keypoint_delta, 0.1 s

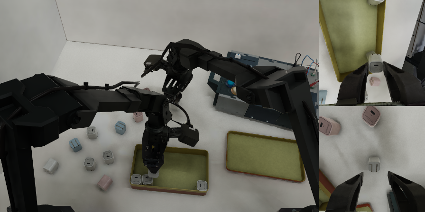R 62 753 560, 0 100 0, 45 0 89, 52. L -18 731 306, -4 93 -37, -7 -37 -92, 29. Camera 820, 0 82 57, 100 0 0

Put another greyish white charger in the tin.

R500500500498500496502500504 L511500498502504511501494485
